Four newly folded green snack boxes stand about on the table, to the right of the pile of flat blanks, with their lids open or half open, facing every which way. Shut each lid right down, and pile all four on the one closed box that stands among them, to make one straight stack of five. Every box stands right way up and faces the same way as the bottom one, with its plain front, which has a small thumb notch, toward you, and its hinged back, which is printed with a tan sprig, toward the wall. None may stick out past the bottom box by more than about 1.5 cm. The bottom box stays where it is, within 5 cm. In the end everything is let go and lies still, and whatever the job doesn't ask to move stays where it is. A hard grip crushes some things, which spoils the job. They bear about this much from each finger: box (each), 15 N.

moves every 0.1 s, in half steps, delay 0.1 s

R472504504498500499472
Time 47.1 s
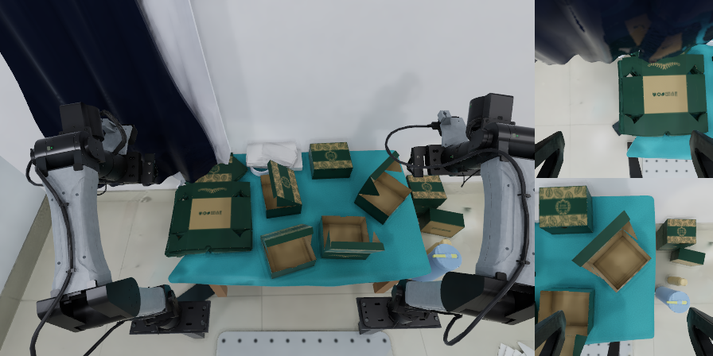C556 R593648357497589546600501504098 L415647352499589545600498504098

R441510508497498497472
R435512510497500497487
R436512511
R437512515499508496500
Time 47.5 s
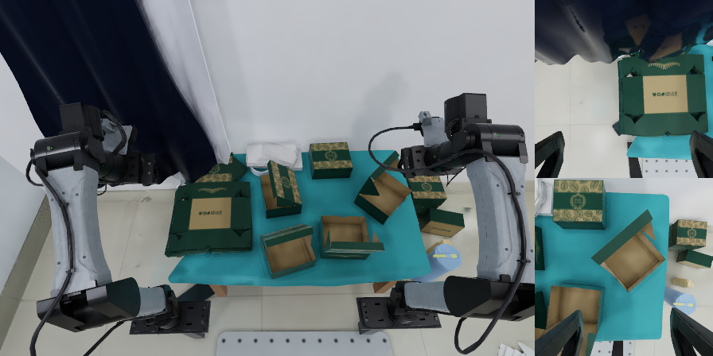C556 R585650357495590544600501510071 L415647352499589545600498504098

R428516517497508497500
R426518518497508495500
R426516518499510496500
R428510519501510496500
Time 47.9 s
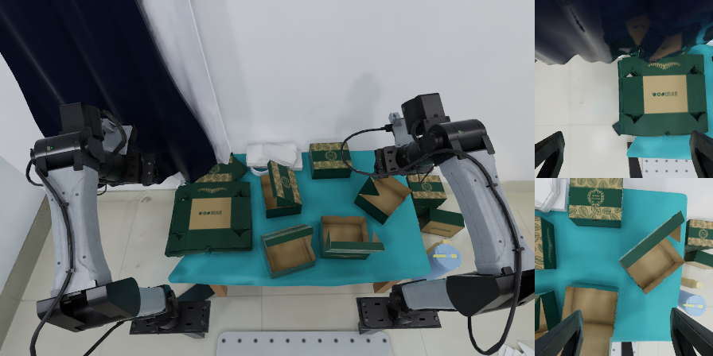C556 R571653359496591541599499513071 L415647352499589545600498504098

R427506521503510497500
R424502524505510497500
R422498523507510498500
R422496523507510498500
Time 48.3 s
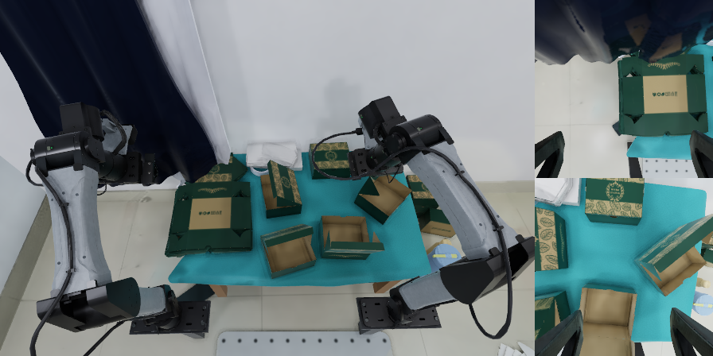C556 R556657360499593537599495514071 L415647352499589545600498504098

R422498523507508498500
R423500521505508497500
R424502519505508497500
R421504521505506497500
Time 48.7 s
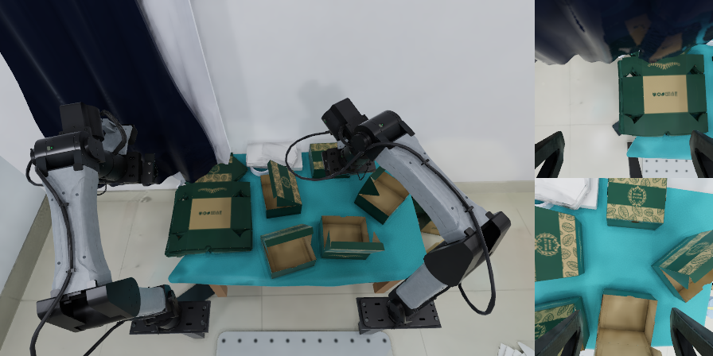C556 R542660363502593537599493515071 L415647352499589545600498504098

R421504521505506497500
R419506520505506497500
R419508520507504498500
R419510520507504498500
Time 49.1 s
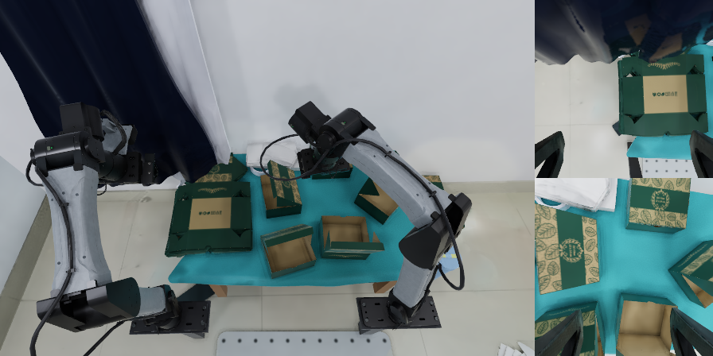C556 R528663365504593536598490516071 L415647352499589545600498504098

R423516521505504497500
R422520523505504497500
R423522521505504497500
R426530524505502497500
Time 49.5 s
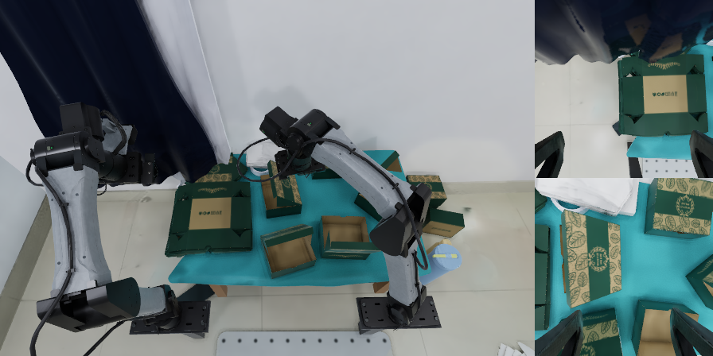C556 R515668368506594535598487517071 L415647352499589545600498504098

R432534526506502500500
R445534526505502497500
R463520519
R474520517506502500500
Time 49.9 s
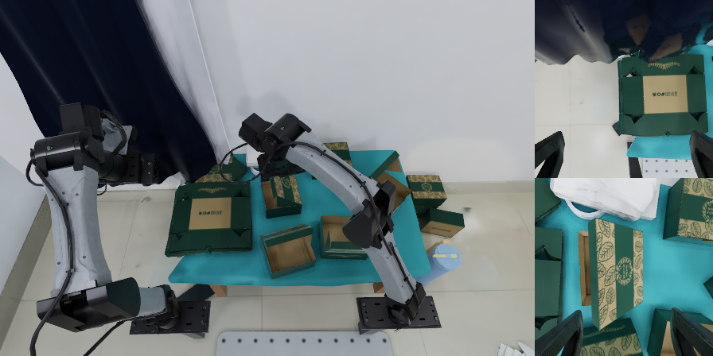C556 R505675370508594534597485517071 L415647352499589545600498504098

R485518516506502500500
R487522517
R492528514
R492530512
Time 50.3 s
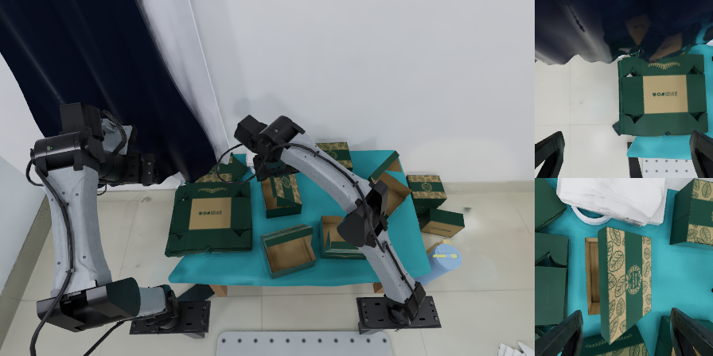C556 R502677373507593535598486517071 L415647352499589545600498504098

R494528513502500494500
R497528512
R494526513
R496526513
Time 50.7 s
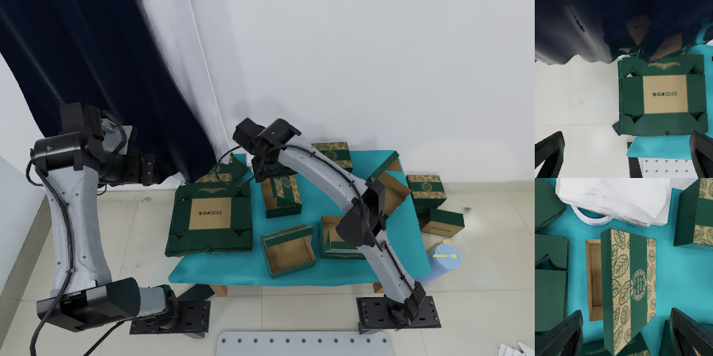C556 R501681374508593535597485517071 L415647352499589545600498504098

R497522512
R499518510
R502514509
R502510509
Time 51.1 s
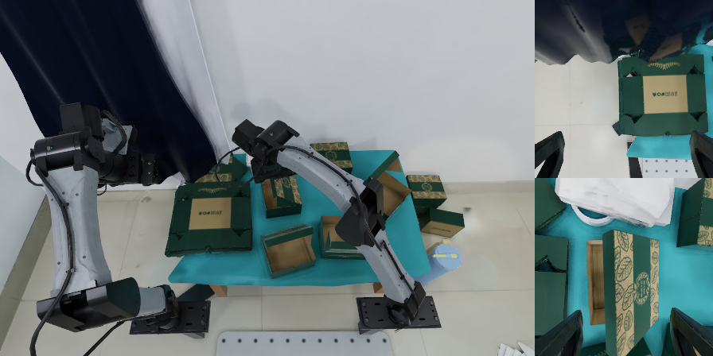C556 R500683374508593535597485517071 L415647352499589545600498504098

R502510509
R500510508
R500510506
R501506504
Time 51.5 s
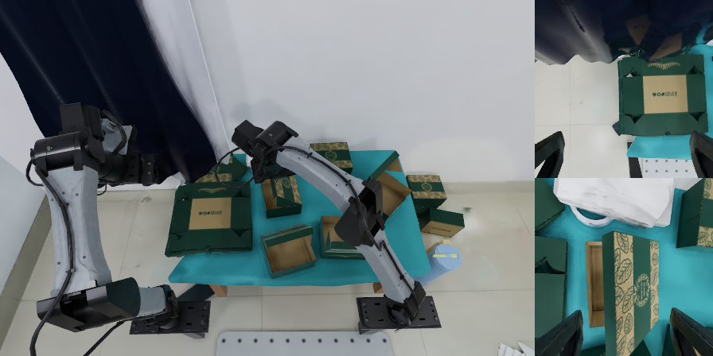C556 R500683375509593536597485517071 L415647352499589545600498504098

hold
hold
hold
R502500507501500502500
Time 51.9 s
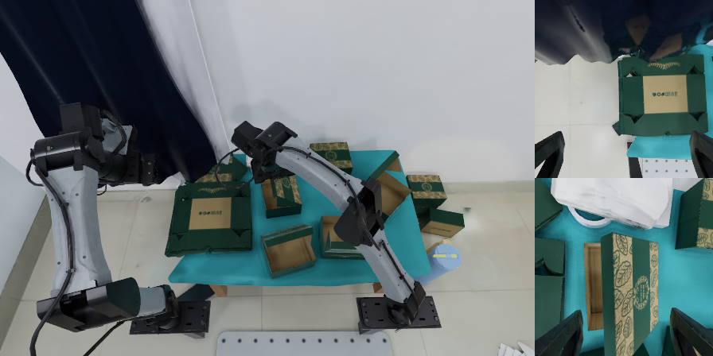C556 R501684375510593536597483517071 L415647352499589545600498504098

R504500516505500506500
R506520521505498506500
R512528522
R519532520499500502500
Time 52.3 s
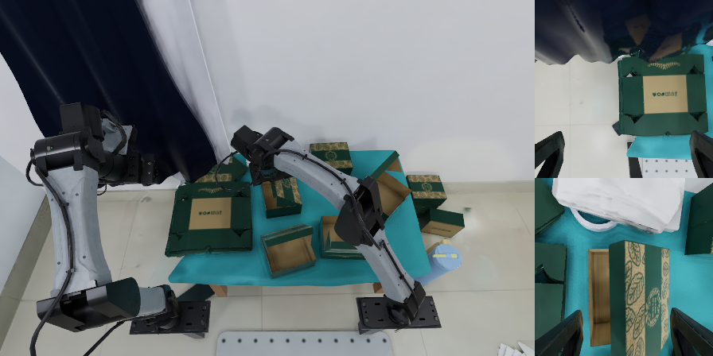C556 R499692378509592537597484518071 L415647352499589545600498504098

R516530517498500499500
R509524513
R508490507501500504483
R512460501504500507483
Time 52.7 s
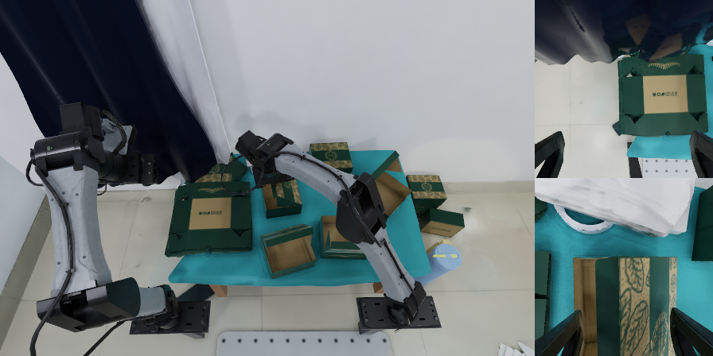C556 R501699381510592537597482518066 L415647352499589545600498504098

R513444504505502510486
R518438503505502510493
R520432504505500510491
R523430500505500510494
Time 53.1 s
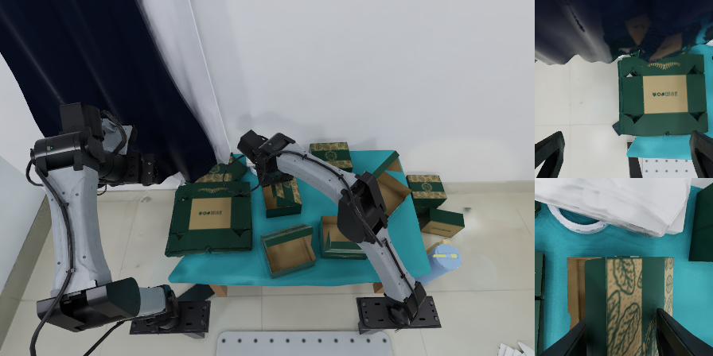C556 R502698381510592537597482518046 L415647352499589545600498504098

R527436500504500507492
R528440498502500507494
R529444500502500507492
R531446501502500507495
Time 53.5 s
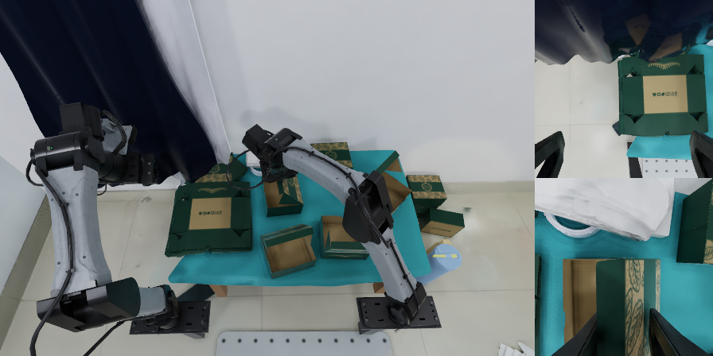C556 R506694382510592538597482517036 L415647352499589545600498504098

R523452498502500507500
R514456496502500509500
R506436481502500509523
R502414471502500509523
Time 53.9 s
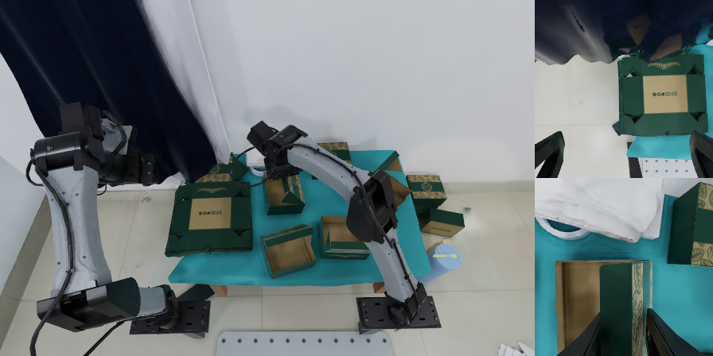C556 R509693383511592537597481517038 L415647352499589545600498504098

R491400466502500509511
R478392469503502511500
R469384447507504519500
R464390431511508528500
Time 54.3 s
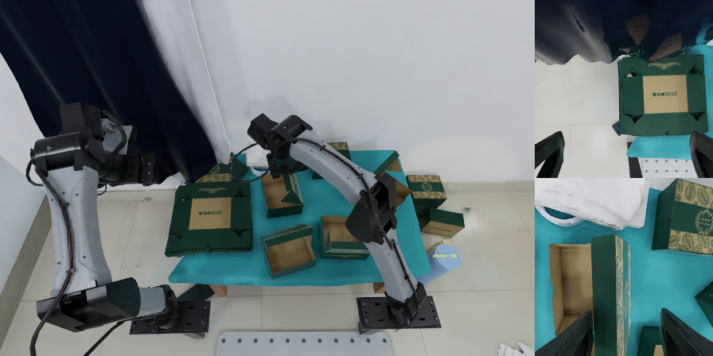C556 R511681378513593535596480518055 L415647352499589545600498504098

R462424416505510526500
R462428410504512528500
R471444421502512523500
R467486441495512517500
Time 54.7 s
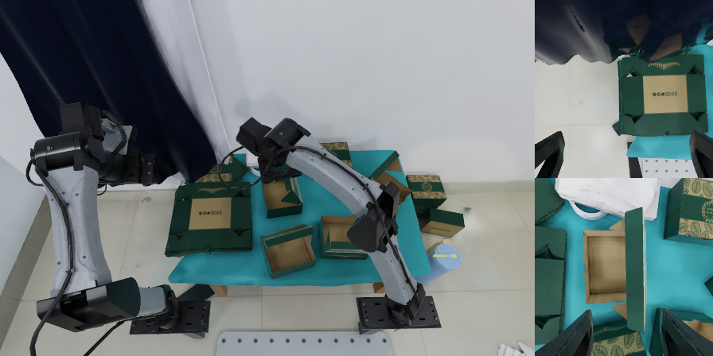C556 R504673367507593537598486517055 L415647352499589545600498504098

R465522456490510512500
R464534465489508509500
R456550481489504509500
R451564498486502511500
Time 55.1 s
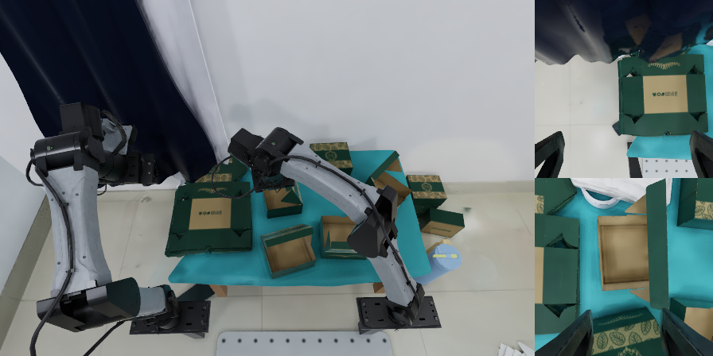C556 R499676362504593536599490514055 L415647352499589545600498504098

R462558501487502509500
R468560509488500507474
R470556523490500507474
R471560527490498507488
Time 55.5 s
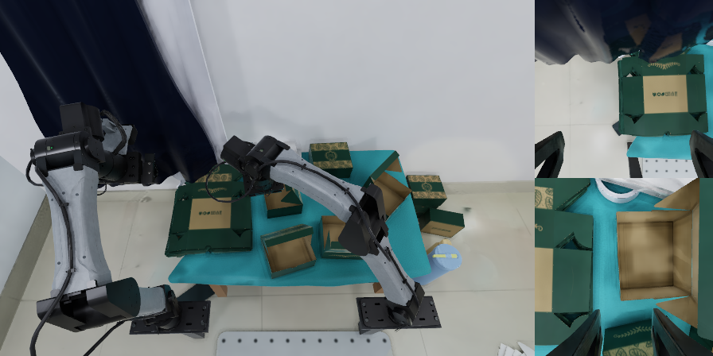C556 R492686364501595532599493515035 L415647352499589545600498504098

R480546525491498508500
R485530523495496509500
R489522518495496509500
R494530513494496507500
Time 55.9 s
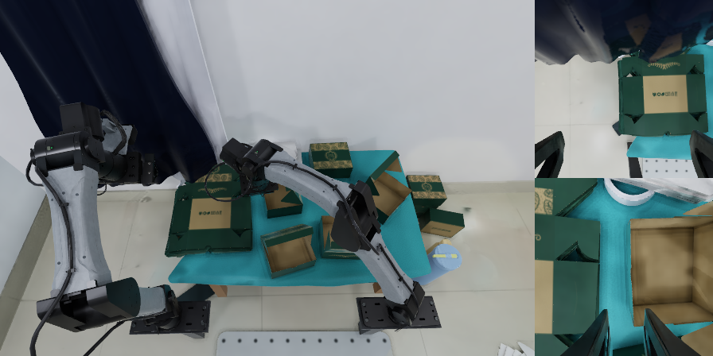C556 R489694368499595531599496515029 L415647352499589545600498504098

R497532510493498504500
R500530506493498504500
R496524505494498505500
R497520503494498505500
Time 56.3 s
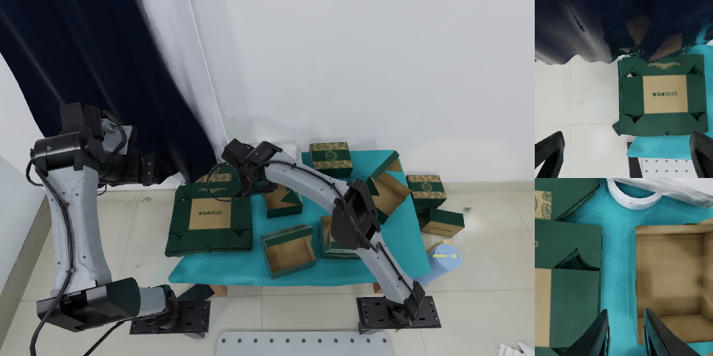C556 R488699371497595531599498517029 L415647352499589545600498504098

R499516504494498505500
R499520504493498502500
R498520506493498502500
R497514503494498505500
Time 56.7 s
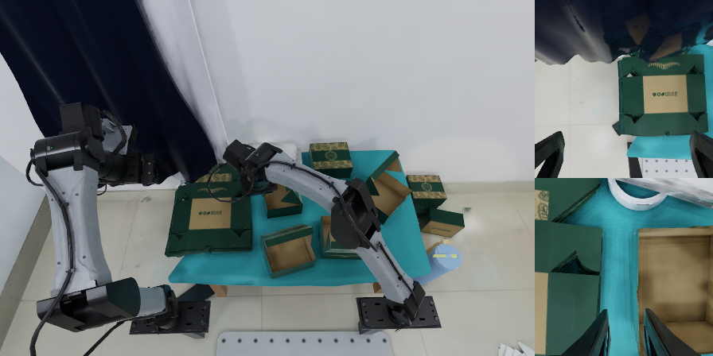C556 R487701372496595530598498517029 L415647352499589545600498504098

R496504501496498505500
R499498498496500505500
R499496498494500505500
R499494498496500505500
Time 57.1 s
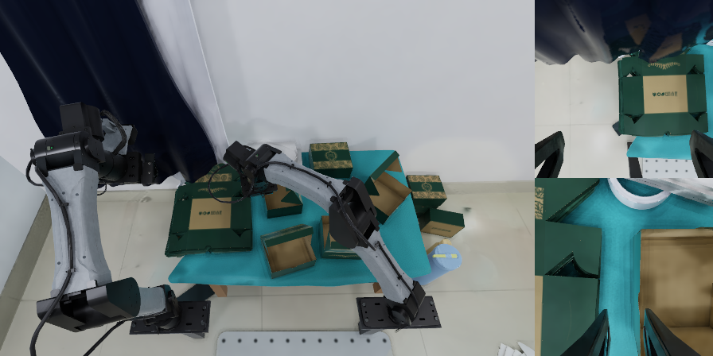C556 R487704373496595530598498518029 L415647352499589545600498504098

R498492499496500505500
R498494499
R498492499
R498492499
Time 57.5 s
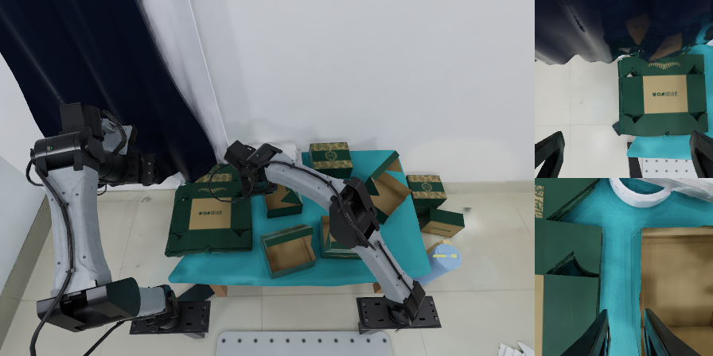C556 R487704372495596528598500518029 L415647352499589545600498504098

R500492500
R500492500
R500492500
R500492500
R505512510
R513532518
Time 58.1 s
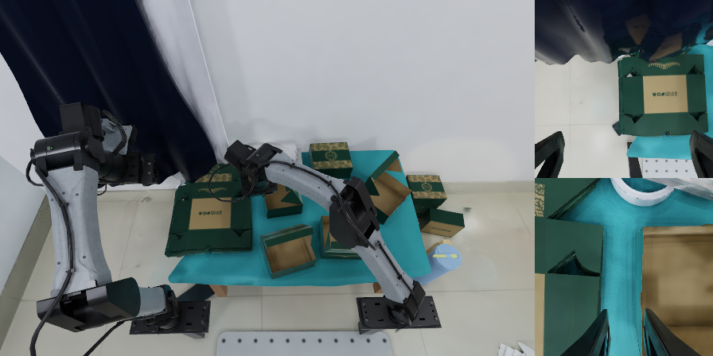C556 R487704372495596528598500518029 L415647352499589545600498504098

R517550522
R520558518
R513550514
R510548507
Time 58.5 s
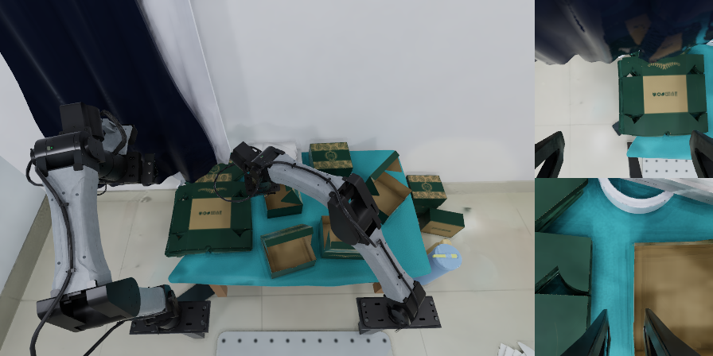C556 R489711377494596529599501517029 L415647352499589545600498504098

R505534504497500497476
R504526499497500497476
R503524497497500497491
R501524496
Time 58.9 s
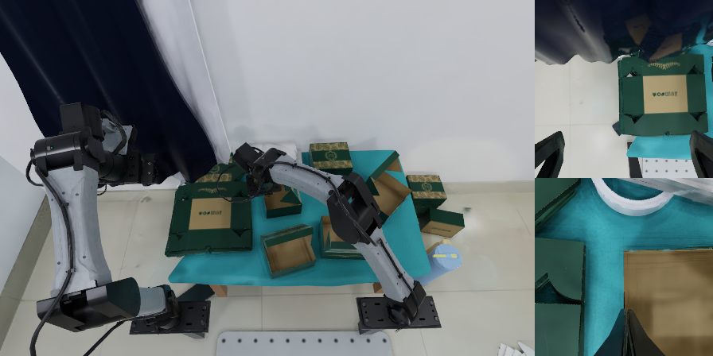C556 R490713378493595529598502517002 L415647352499589545600498504098

R501524496
R501524496
R495482490497496497500
R490440483499494498500
R492396485502482501500
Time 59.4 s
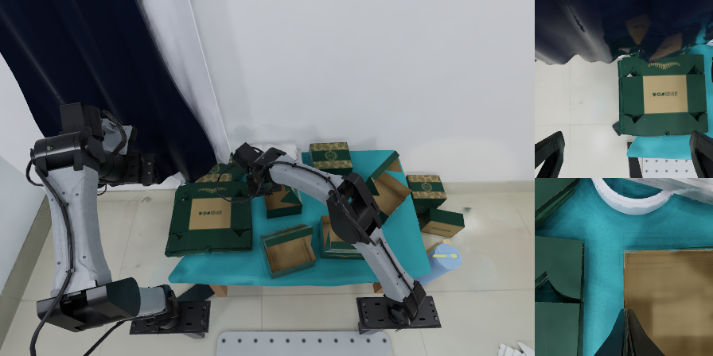C556 R491713377495596527598500518002 L415647352499589545600498504098

R492364498510470509500
R507366506512458510500
R519364512512450510500
R533368524512446510500
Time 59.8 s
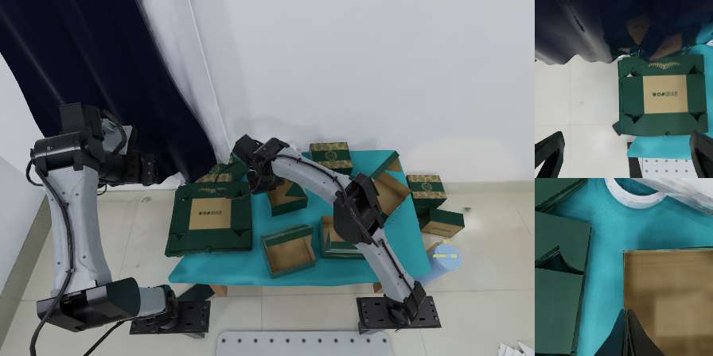C556 R492702374494597524595498531002 L415647352499589545600498504098

R545378530510442507500
R547406526508442507500
R539426522507446506500
R530438513507452506500
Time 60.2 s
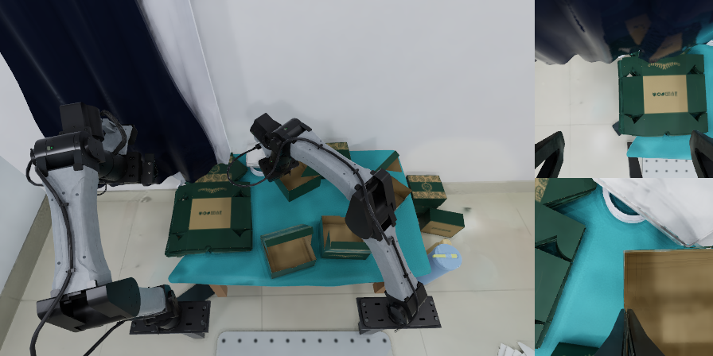C556 R501692380488597521585499553002 L415647352499589545600498504098

R523446507505460506500
R515446504506466508500
R513444504508472509500
R511444505508478509500
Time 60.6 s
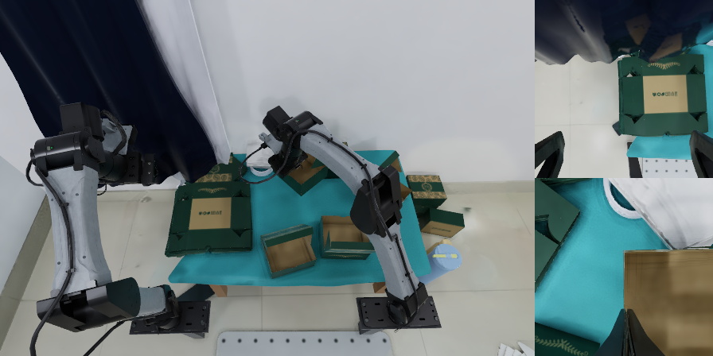C556 R507692382486598515574500567002 L415647352499589545600498504098

R512444503508480509500
R511444505508482509500
R510444507510484509500
R507444506510486509500
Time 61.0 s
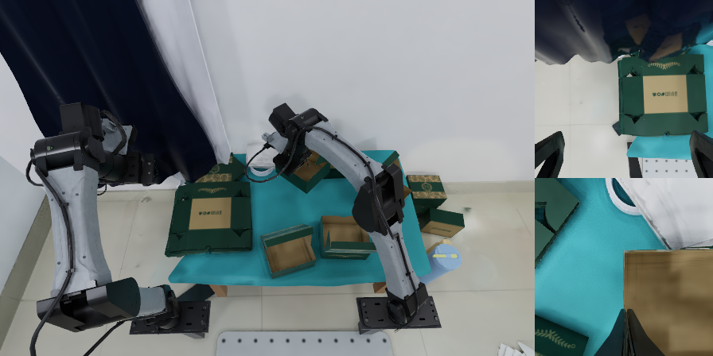C556 R510692383485598512568501573002 L415647352499589545600498504098

R501446502510490509500
R496446499510494509500
R494446498510496509500
R496446499510498509500
